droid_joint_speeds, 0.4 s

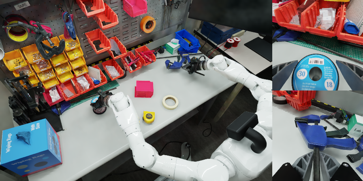R joints -21 -24 22 -74 61 31 20, 650 -368 74, 76 25 -60, 40 -90 14, 12. L joints 15 -57 -29 -53 -89 39 38, 765 341 96, 77 19 -61, 24 -97 0, 81. Camera 41 565 1125, 49 -37 -79, -59 -80 1

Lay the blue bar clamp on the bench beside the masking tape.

[-0.21, 0.43, 0.04, -0.70, 0.31, -0.01, -0.38, 1.00, -0.11, -0.23, 0.13, 0.52, 0.16, -0.09, -0.33, 0.00]
